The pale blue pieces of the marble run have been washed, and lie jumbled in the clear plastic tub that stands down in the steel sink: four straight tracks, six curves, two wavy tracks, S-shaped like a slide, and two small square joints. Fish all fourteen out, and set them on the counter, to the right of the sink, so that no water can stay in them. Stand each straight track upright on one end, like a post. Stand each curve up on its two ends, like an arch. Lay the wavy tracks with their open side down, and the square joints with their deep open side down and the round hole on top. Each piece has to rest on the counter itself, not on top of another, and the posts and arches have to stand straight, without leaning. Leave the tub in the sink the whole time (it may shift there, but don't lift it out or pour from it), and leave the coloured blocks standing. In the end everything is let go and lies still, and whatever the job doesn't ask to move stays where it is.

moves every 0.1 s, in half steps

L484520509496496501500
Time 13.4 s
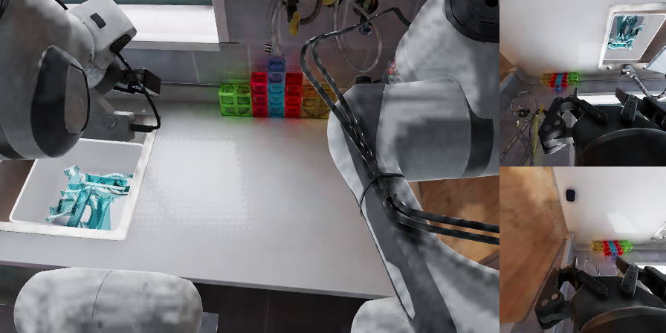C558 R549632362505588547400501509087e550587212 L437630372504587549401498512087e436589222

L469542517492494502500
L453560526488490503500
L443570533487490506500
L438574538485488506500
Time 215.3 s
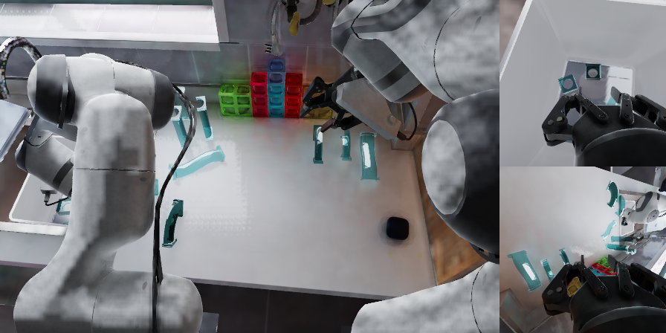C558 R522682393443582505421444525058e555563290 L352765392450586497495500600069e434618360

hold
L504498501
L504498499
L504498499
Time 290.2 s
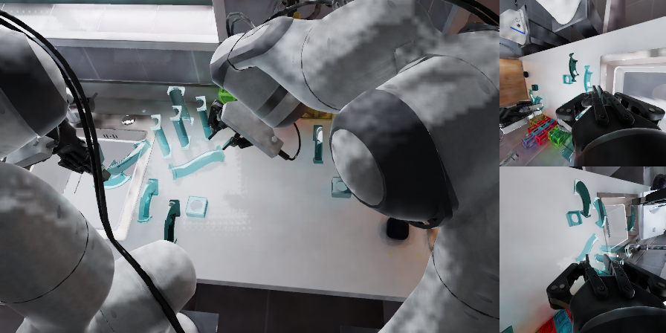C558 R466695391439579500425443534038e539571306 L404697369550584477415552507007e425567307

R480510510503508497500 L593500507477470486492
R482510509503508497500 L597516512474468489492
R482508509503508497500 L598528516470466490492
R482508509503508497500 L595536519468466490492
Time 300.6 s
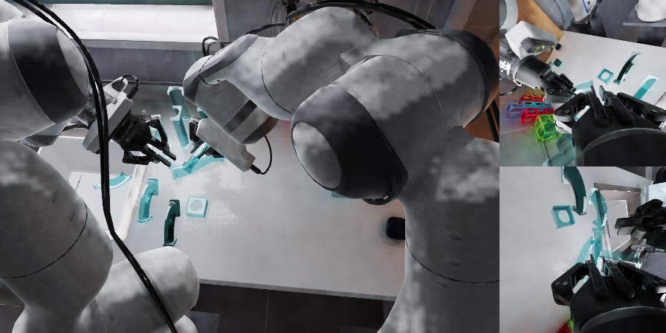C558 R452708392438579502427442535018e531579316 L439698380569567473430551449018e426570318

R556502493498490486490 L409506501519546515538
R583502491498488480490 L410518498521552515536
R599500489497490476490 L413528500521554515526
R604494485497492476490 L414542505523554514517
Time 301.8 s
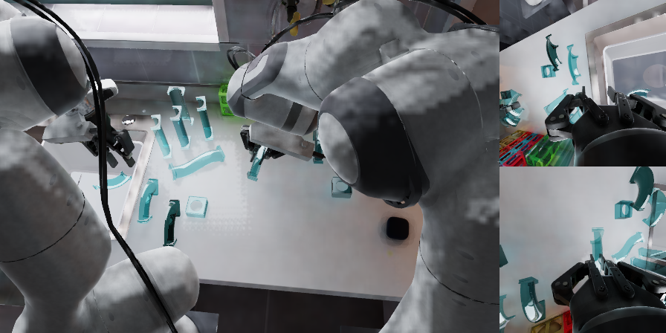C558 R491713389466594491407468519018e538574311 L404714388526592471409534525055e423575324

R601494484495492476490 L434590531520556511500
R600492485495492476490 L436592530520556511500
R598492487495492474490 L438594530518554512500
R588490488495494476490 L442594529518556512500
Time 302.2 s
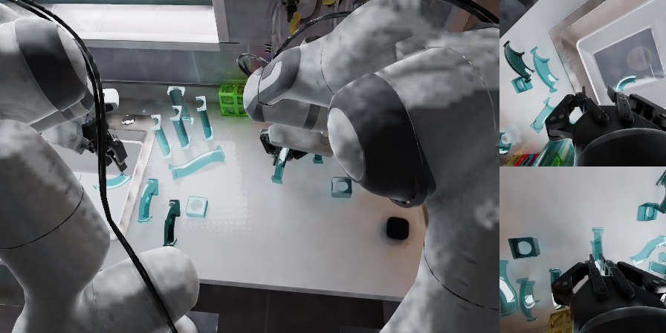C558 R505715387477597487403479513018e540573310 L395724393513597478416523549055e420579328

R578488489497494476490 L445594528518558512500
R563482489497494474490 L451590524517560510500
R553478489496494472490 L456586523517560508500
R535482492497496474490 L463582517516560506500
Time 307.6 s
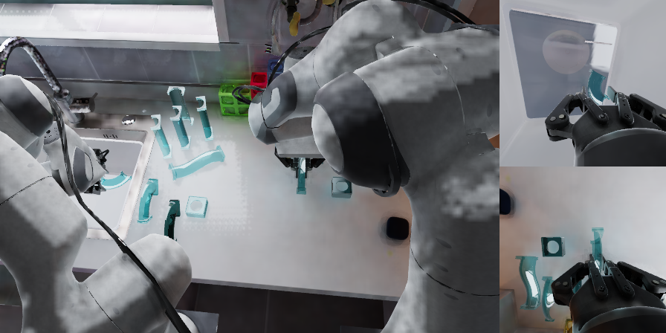C558 R518724384501598480400503507018e537576315 L366771409498598518502482598055e390616340

R490512509 L505540505496492493500
R490510509 L505536505498492494500
R490510509 L506532507498494494500
R491510507 L506532507498494494500
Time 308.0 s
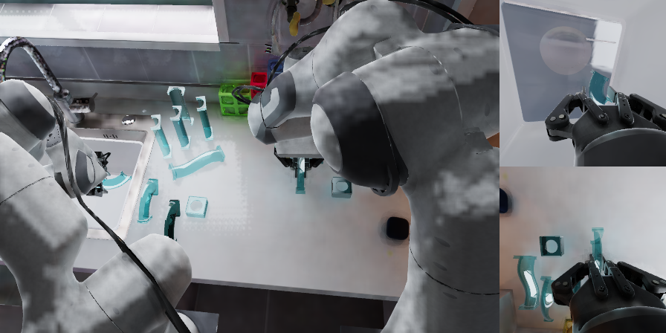C558 R517724384500598481400502507018e537577315 L366774410498598518502482598055e389619341

R495508505 L506532507498494494500
R499504502 L505526505498494494500
L505522505497494497500
L507516504497494497500
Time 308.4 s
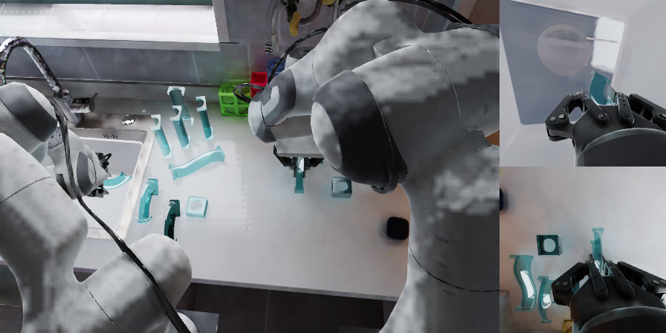C558 R517725385499598481400500507018e537577316 L366776410499598518501482598055e389621341

L507514502497494497500
L506512500497494497500
L504512499497494497500
R499502498499500498516 L504512499497494497460
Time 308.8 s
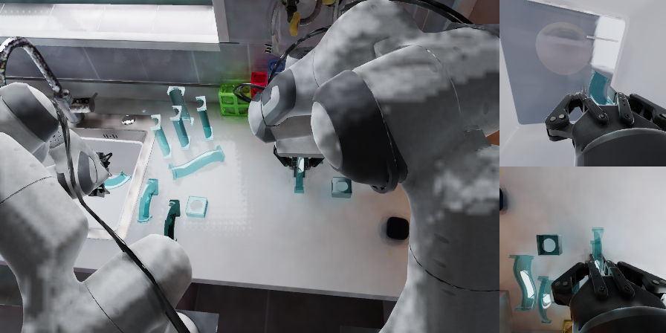C558 R517725385499598481400500507018e537577316 L367777410499598518500482598054e389621342

R499502498499500498516 L504510499497496497460
R499502498499500498516 L502506501499498498460
R500500500499500498508 L502502501499500498460
R499496502 L502500499499500498461
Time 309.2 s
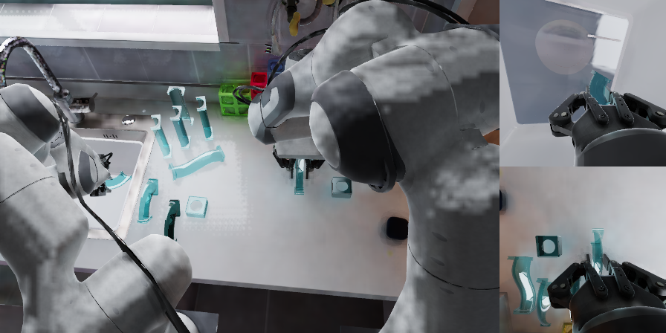C558 R517726385499598480400501507034e536578317 L367778410499599517499483599039e389622342

R499494504 L502500499499500498461
R501494502 L502500499501500498461
R500494500
R501496498
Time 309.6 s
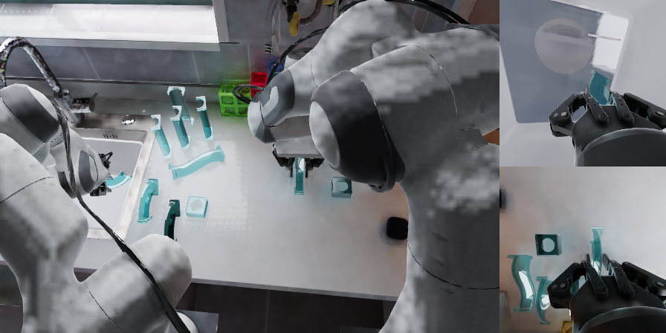C558 R517726385499598480400500507034e536578317 L367778411500599517498483599039e389622342

R501496498
R501496498
R501496498
R503496497
R503496497
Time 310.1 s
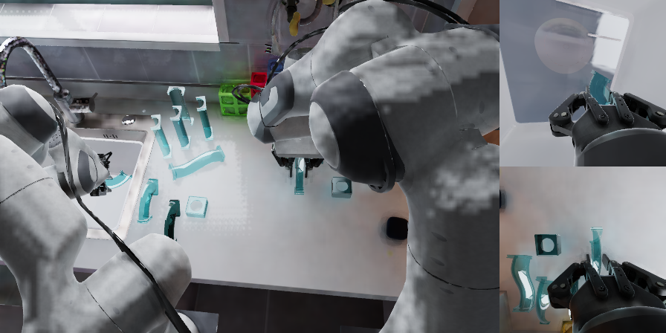C558 R516726385499598480400500507034e536578317 L367778411500598517497483598039e388622341

R503496497
R503496497
R503496497
R503496497
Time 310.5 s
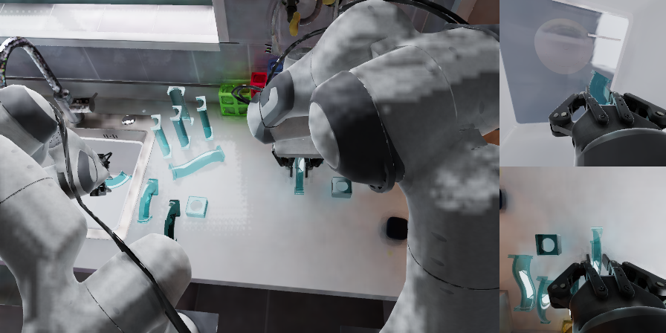C558 R517726385500598481400501507034e536577317 L367778411500598517498483598039e388622341

R501496498
R501498496
R501498496
hold
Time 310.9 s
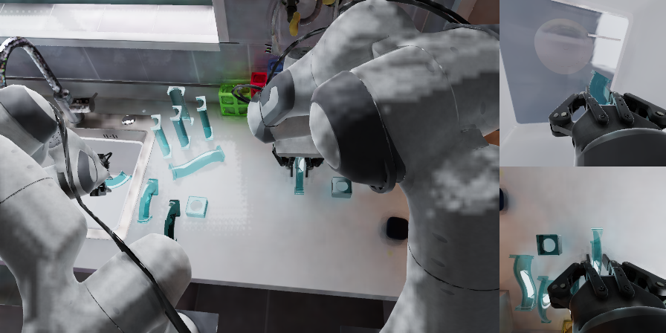C558 R517725385500598480400501507034e536577316 L367778411500598517498483598039e388622341

hold
hold
R501468504 L500480494
R501436512 L499460490
R493400512501502510500 L500420477498496501490
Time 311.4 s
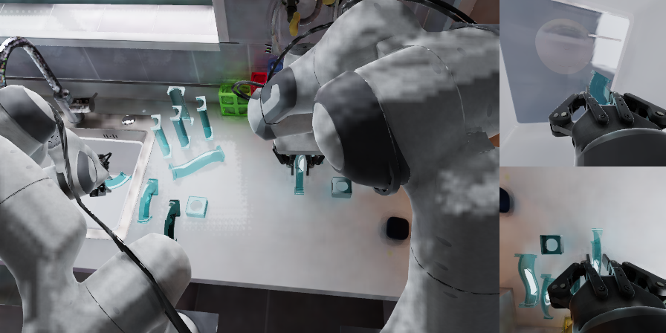C558 R517721385500598480400501507034e538576314 L367778410501598517498483598039e388621340

R483374513502504520500 L501380466497492503490
R470404504499510527509 L503360458491484505490
R461444494498514532509 L506354448487474506490
R455484488495514535506 L512362439483466505490
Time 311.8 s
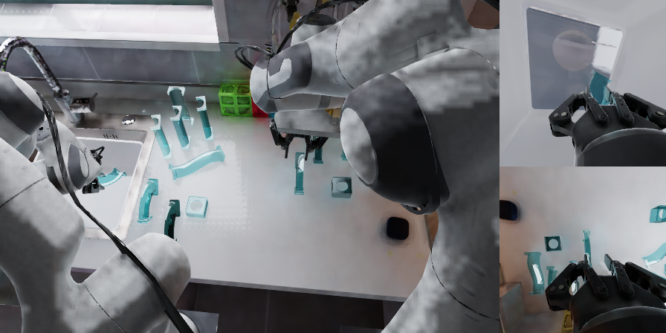C558 R513707387489597480401492513043e542570307 L366765405499599515492485598039e391609337

R444512487495514533500 L514372432481462505490
R435520491494514531500 L515378429479458508490
R435520499497514526500 L514390438481460507490
R431516507499514525500 L523390440483460507490
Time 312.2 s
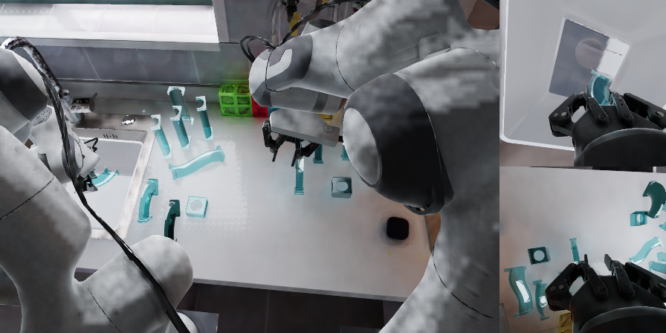C558 R505707383476594478404481522043e543570307 L367752397495600506476493597039e399596334

R433514513499514525500 L530388444483462507490
R432512517501514525500 L534386443483462505490
R434512523500512523500 L548386449484464502490
R435510527502512522500 L558388455485466500490
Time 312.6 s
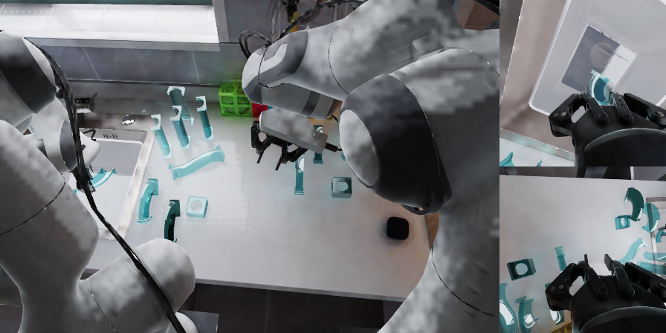C558 R496707382465591477408473529043e542571308 L371741389495600497461501592039e408585330

R433510529502512522500 L567390456487470499490
R448512529503510520500 L555410468492476500490
R444512530502512520500 L563414472491480498490
R438512532502514522500 L572416476492480494490
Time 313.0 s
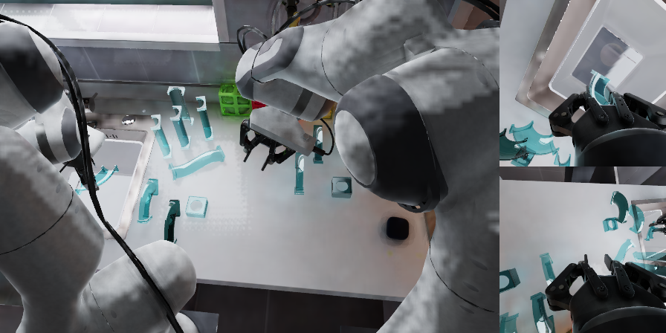C558 R487706382457587477413466535043e541572309 L379731384497599491452507588039e415577324

R436510532502514522500 L576420481492482492490
R426510531501514525500 L583418485493484491490
R417508531499516527500 L587418486493486490490
R417508531499516527500 L592420487493486490490
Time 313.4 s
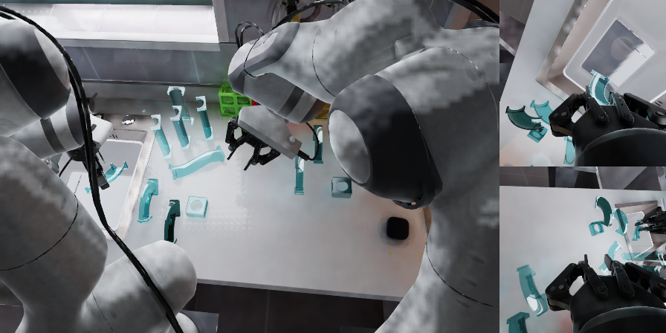C558 R477704382447582478419458541043e539573311 L389724382503599486448514584039e420573319

R424508532499516527500 L594420488492488488490
R436510532500514523500 L597422490494488487490
R445510532500512521500 L598424493494490487490
R455510531501512518500 L598428493494490487490
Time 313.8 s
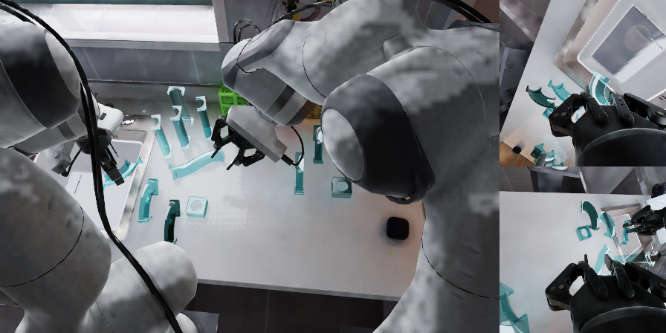C558 R467703382438576479426452547043e538575313 L402717381512598482446522582039e426569314

R461510530500510516500 L598430493494492485490
R466510528502508514500 L600432493493490483490
R470510527501508512500 L600432493493490483490
R474510526501508512500 L602436492491488482490
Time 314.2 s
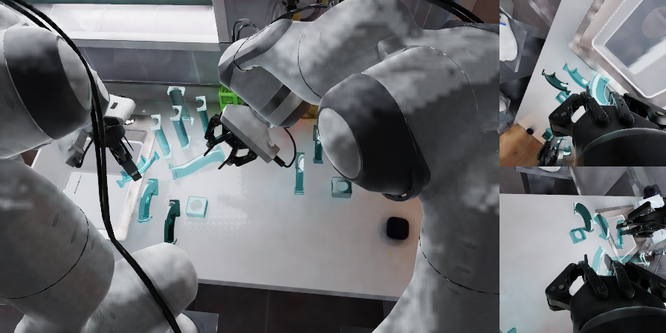C558 R463703383435573480429450550043e537576314 L416711379521595478446531579039e430567311

R474510526501508512500 L602438492489488482490
R476510525501508512500 L604446492484484480490
R476510525501506512500 L604450492481480478490
R482512526503506512500 L596466494475474476490
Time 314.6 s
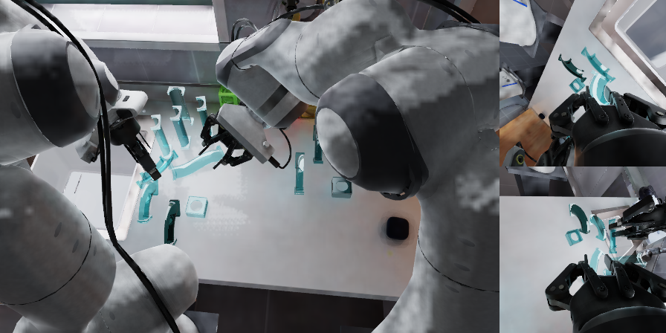C558 R460702383433571480431449551043e537576315 L430706376533590471446543572039e432566310

R486512525503504510500 L586480495469470478490
R492514523502504508500 L566504498461468480490
R494512522502504508500 L551524502457468481490
R494512522502504508500 L541532507456470483490
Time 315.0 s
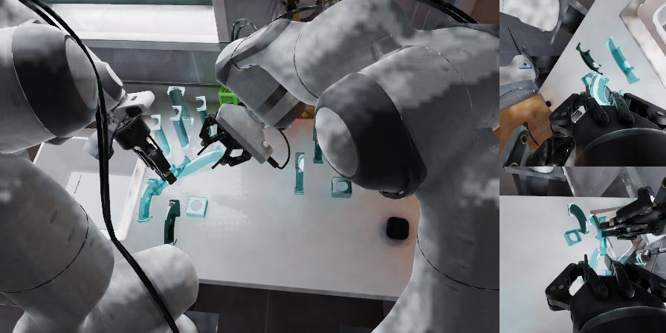C558 R459703384432570481432448552043e537577315 L439707372546580462442560555039e430569315

R494512522502504508500 L536534511456470483490
R495512520502504506500 L525520516468478488490
R498510515 L527500522477484492490
R498506509 L528482525486488496490
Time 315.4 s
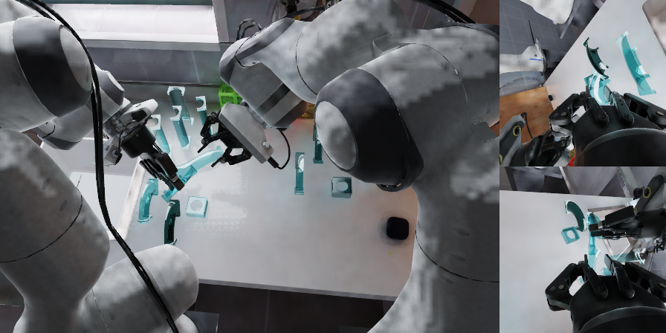C558 R459704386429568482434446553043e537578318 L442713370554570454442571540039e424574324

R497502503 L528470527489490497490
L526468526494492500490
L525468524494494500490
L527468522496496501490
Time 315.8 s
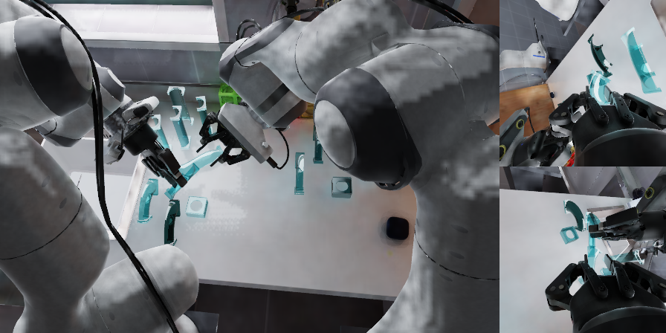C558 R458704386429568482435446552043e537578318 L444712371556569454442572536039e424575325

L529466521
L529464521
L526464520
L521466517
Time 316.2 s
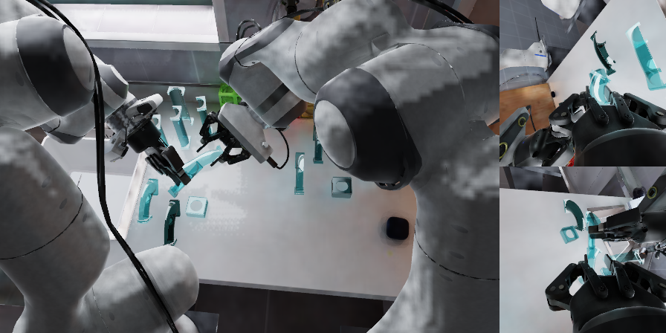C558 R458704387429568482435446552043e537578318 L446711372556568453442573536039e424575325

L517468516
R503498497 L513470515
R501498496 L513470515
R501498496 L513470515
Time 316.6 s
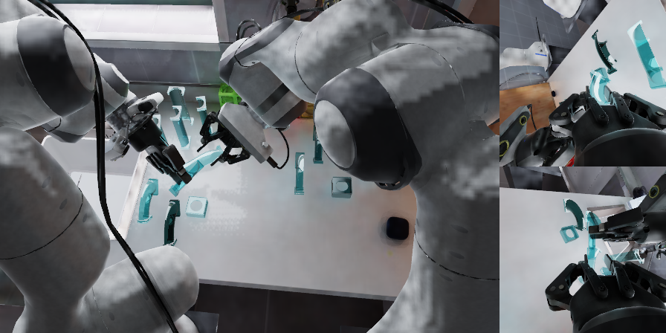C558 R459704387429568482435446552043e537578318 L447710373557568453442573535039e425575325

R501498496 L510474512
R501498496 L506482507
R503500495 L502490501
R503500497
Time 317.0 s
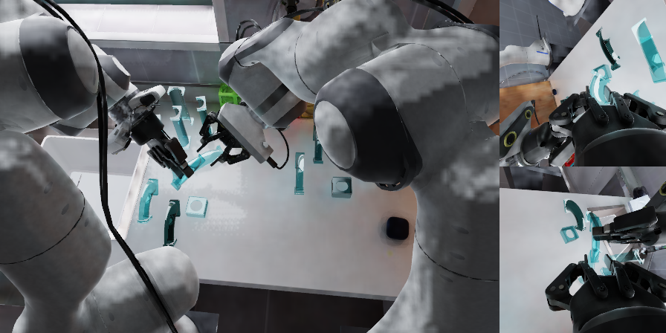C558 R459704386429568482434446552043e537578318 L448706375556569454441572535039e426574324

L497504497
L497506497
L499506496
L501506498
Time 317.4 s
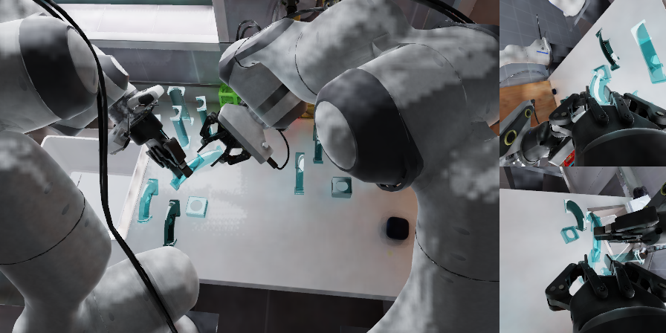C558 R459704386429569482434446552043e537578318 L448706374556569454440572535039e426573323

L501506498
L502506499
L500506500
L501504502
L501504502
L501504502
R482510495504498505500 L499504502
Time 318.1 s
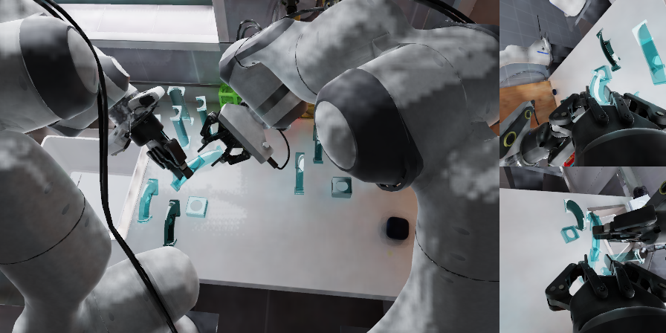C558 R459704386429569483434446552043e537578318 L448706374556568453440573534039e426573323

R466520489505498509500 L499504502
R457528487505498509500 L499502502
R456538490504498507500 L499502504
R467534495504496505500 L499502504
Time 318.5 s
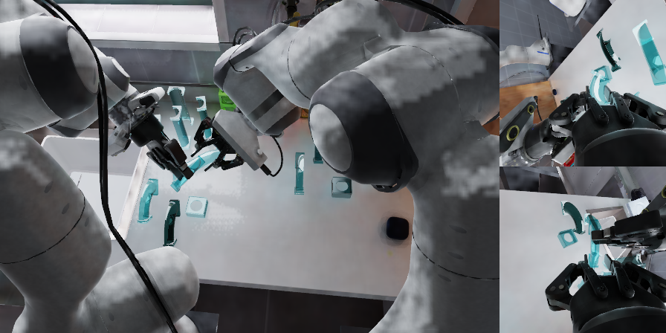C558 R454706384428567483436444553043e535579318 L448707374557568453441573534039e426574324

R471532502505496503500 L499502504
R473528508505498505500 L499502504
R476520511505498505500 L499502504
R474520511504498505500 L499502504
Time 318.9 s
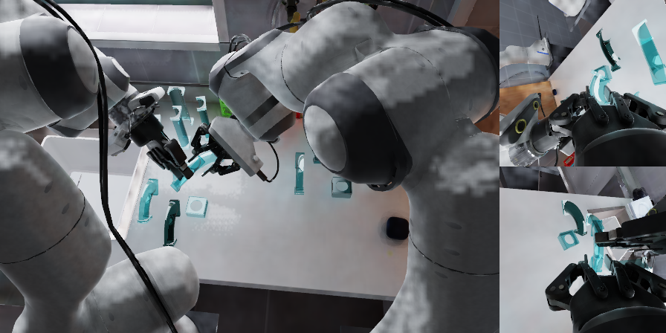C558 R452709382428567483436444553043e534580319 L448707374556568454441573535039e426574324

R474520511504498505500
R477518513505498505500
R475520513505498505500
R474520511505498505500
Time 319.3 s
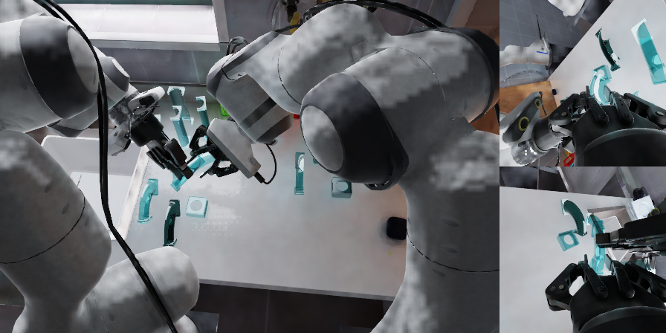C558 R451710382428567483436444553043e533581320 L448707374556568454441573535039e426574324

R472522512504498505500
R470522512504496505500
R475520513504496505500
R479516514505498505500
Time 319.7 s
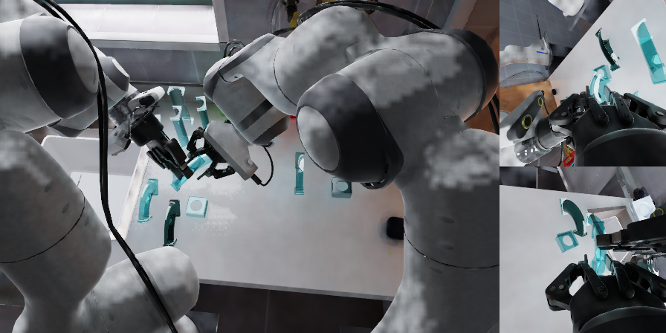C558 R449712382428567483436444553043e533582321 L448707374556568454441573535039e426574324

R483514513505498503500
R485510513505498503500
R485508513505498505500
R485508513504498505500
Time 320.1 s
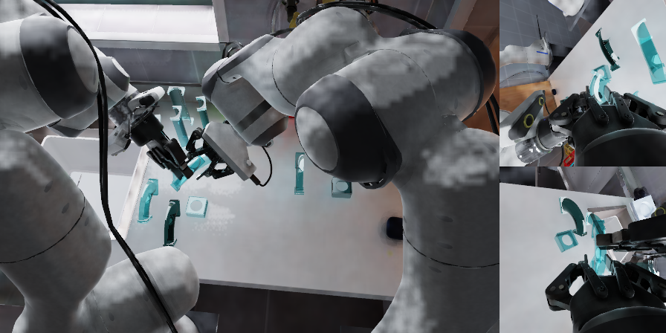C558 R448712382428567483436443552043e532583321 L448707374556568454441573535039e426574324

R487508512503498503460
R493508510501498504460
R496506507501500502461
R501502504501500502471
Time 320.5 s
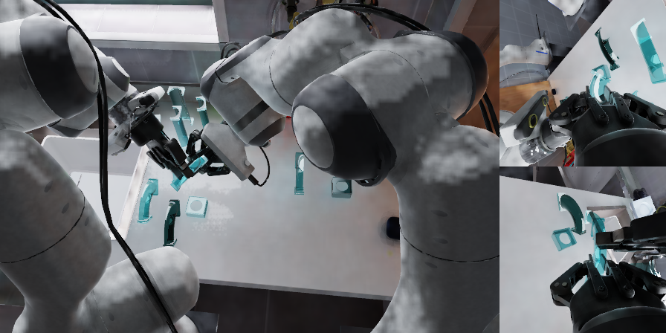C558 R447713383427566483436442551023e532584323 L448707375556569454440572535039e426574324

R502498501501500502477 L501498498
R502496501500500500477 L501496496
R502496501500500500477 L501496496
L501496496
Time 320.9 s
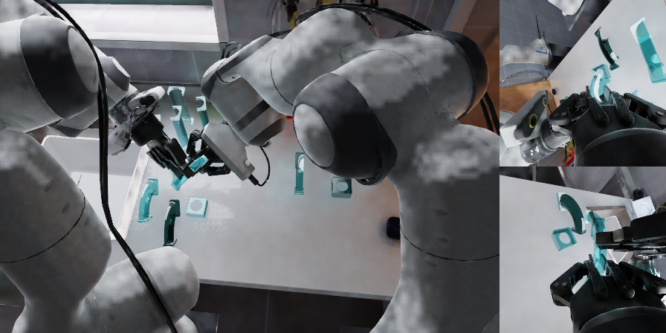C558 R447713383427566483436442551023e532584323 L448707375556569454440572535038e426574324

L501496496
L501496496
L501496496
L501496496
L501496496
L501496496
L501496496
L501496496
L501496496
L501496496
L500498494
L500498494
L500498494
L500498494
L500498494
L500498494
L500498494498500499516
L500498494500500500516
L501500496500500500516
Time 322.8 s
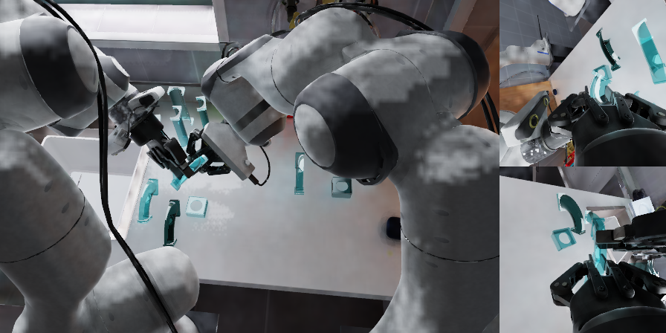C558 R447713383427566483436442550023e532584323 L448706374557567453441573534048e426574324

L498502501500498500511
R501504498 L494506508
R501506498 L494506508
R501506498 L494506508
R501506498 L494506508
R501506498 L494506508
R501506498 L494506508
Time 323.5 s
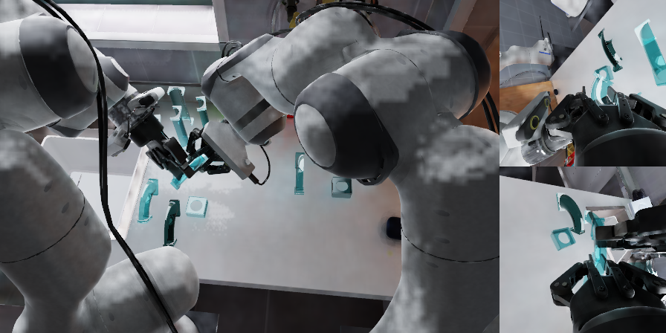C558 R447712384427566484436442550023e532584323 L448706373558567453442574533055e426574324

R501504498 L496506507
R501504496 L497504505
R499504496 L484482517
R499504496 L467460530
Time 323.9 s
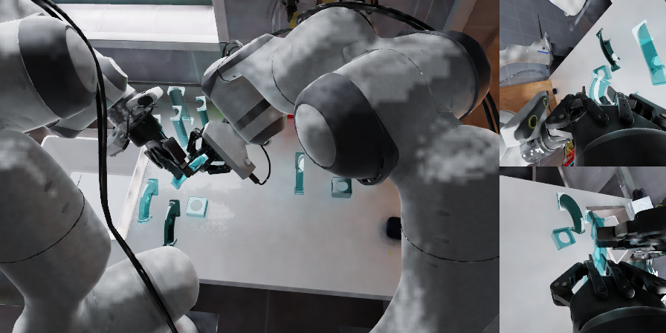C558 R447713384427566484436442550023e532584323 L447706375558568454441573534055e426574324

R499504496 L465456531
R497504497 L446446521501504504500
R497502497 L431446507501504504500
L446456501499504504500
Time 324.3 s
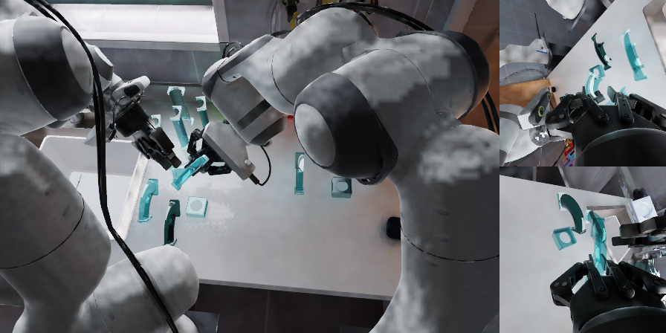C558 R448713383427566483436442551023e532584323 L440701378556571457438570535055e426572321

R524504504505492488490 L446462492
R550510509510486476490 L448468485501506502500
R571512515511480466490 L452472484501508502500
R578508520514478461490 L454472484501506502500
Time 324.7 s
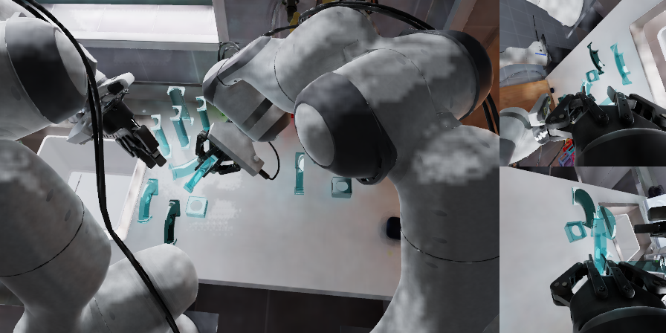C558 R456717384437575479426449543023e532584323 L432698377555573458436568536055e425571318

R575500516511478457490 L460474484500506500500
R570496512509476458490 L467474484500506500500
R560490506505476459490 L473478485499506498500
R554486501503474458490 L477480486498506499500
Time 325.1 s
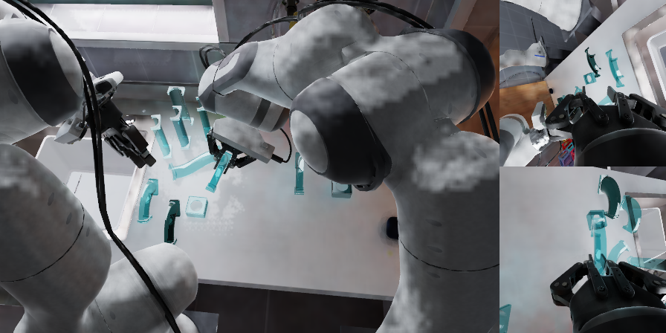C558 R467718386458588477411466531023e531582320 L427696376554574460435567537055e425570316

R544480500501474458490 L482482486498508499500
R535476500501474460490 L482482486498508499500
R526474503499472461490 L482482486498506499500
R522474504499472461490 L482482486498506499500
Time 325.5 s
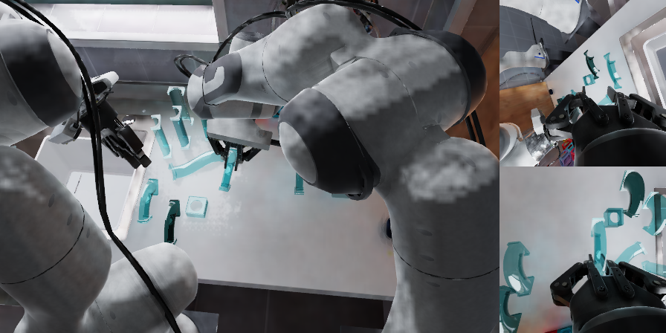C558 R474716387482595474402486517023e528582318 L425695375553574460435566537055e425570315

R514486504500478469490 L484484488498506499500
R505502505498484480490 L491486490498506499500
R501516502497490488490 L495486491498506499500
R501522502496494495490 L498488492497506497500
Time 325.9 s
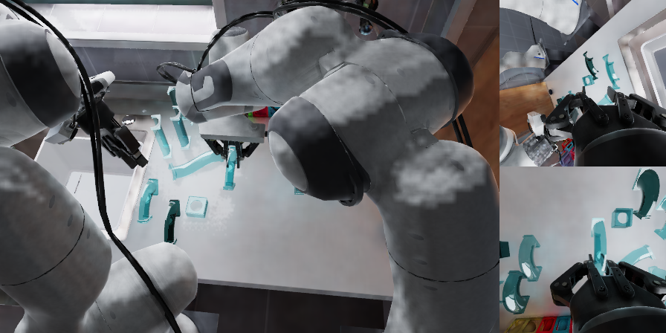C558 R475716387494596474401496510023e525583318 L423694375553575460435566537055e425569315

R501522502495496497490 L498488492497506497500
R499518502 L498490492497506497500
R497516503 L496490495498506499500
R494516502 L498492499
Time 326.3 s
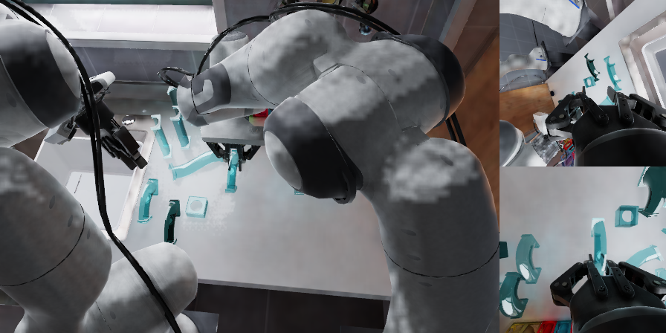C558 R476719387495596473401498510023e524585319 L423693373553574458436567538055e425569315

R492512502 L497494503
R493506504 L499498504
R491502505
R491500505
